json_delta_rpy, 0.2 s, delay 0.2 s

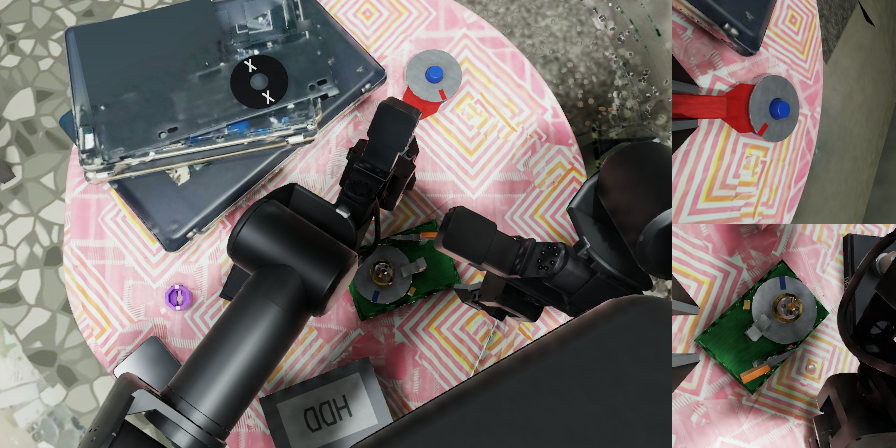R 176 -156 104, 26 22 -94, 64 -77 0, 29. L 387 -168 48, 45 -61 -65, -80 -59 0, 20. Camera 153 42 910, 19 -9 -98, -44 -90 0

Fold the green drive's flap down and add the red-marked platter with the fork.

{"left": {"position": {"x": -0.2, "y": -0.3, "z": 4.6}, "rotation": {"roll": -0.1, "pitch": 0.1, "yaw": -0.1}, "grip": 0.08}}
